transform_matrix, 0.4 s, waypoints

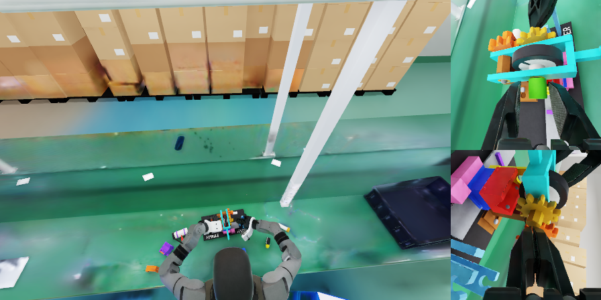R 333 -46 114, 41 84 -34, 13 32 94, 0. L 322 38 121, 41 -67 -62, -88 -11 -46, 28. Camera -47 25 1129, 66 -4 -75, -7 -100 -1
right matrix: -0.901 0.131 0.414 0.333 0.434 0.317 0.844 -0.046 -0.021 0.939 -0.342 0.114; gripper: 0.000
left matrix: -0.243 -0.881 0.407 0.322 -0.737 -0.106 -0.668 0.038 0.631 -0.462 -0.623 0.121; gripper: 0.028

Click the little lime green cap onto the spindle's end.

right matrix: -0.901 0.131 0.414 0.333 0.434 0.314 0.844 -0.046 -0.020 0.940 -0.340 0.114
left matrix: -0.242 -0.881 0.406 0.315 -0.734 -0.107 -0.671 0.047 0.635 -0.460 -0.621 0.135
